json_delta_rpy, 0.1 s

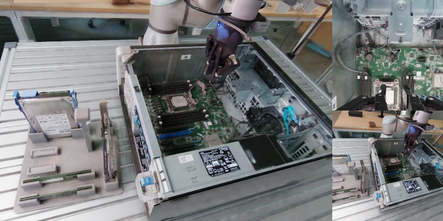R 347 35 149, 0 0 -100, 100 0 0, 29. Camera 724 -273 496, -59 30 -75, 29 95 15

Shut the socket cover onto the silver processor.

{"arm": {"position": {"x": -0.1, "y": -0.9, "z": -11.5}}}
